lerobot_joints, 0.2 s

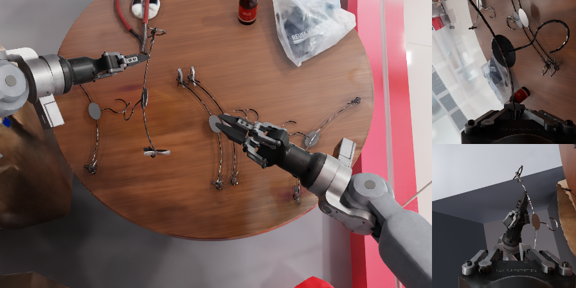R joints -38 51 -31 83 139 -38 -22, 485 33 241, 32 94 14, -19 20 -96, 24. L joints -6 -24 75 -84 50 -14 -16, 621 211 202, 59 -67 -45, 14 64 -76, 2. Camera 100 -13 1036, 39 6 -92, 15 -99 0
{"right_j1.pos": -38.3, "right_j2.pos": 50.7, "right_j3.pos": -30.7, "right_j4.pos": 82.9, "right_j5.pos": 138.7, "right_j6.pos": -38.5, "right_j7.pos": -22.5, "right_grip.pos": 24, "left_j1.pos": -6.2, "left_j2.pos": -24.0, "left_j3.pos": 75.3, "left_j4.pos": -84.2, "left_j5.pos": 50.3, "left_j6.pos": -14.5, "left_j7.pos": -15.8, "left_grip.pos": 2}

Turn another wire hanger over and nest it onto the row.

{"right_j1.pos": -36.5, "right_j2.pos": 50.6, "right_j3.pos": -36.1, "right_j4.pos": 82.1, "right_j5.pos": 139.4, "right_j6.pos": -37.7, "right_j7.pos": -28.6, "right_grip.pos": 25, "left_j1.pos": -1.1, "left_j2.pos": -28.5, "left_j3.pos": 74.0, "left_j4.pos": -77.4, "left_j5.pos": 47.1, "left_j6.pos": -14.1, "left_j7.pos": -32.5, "left_grip.pos": 0}
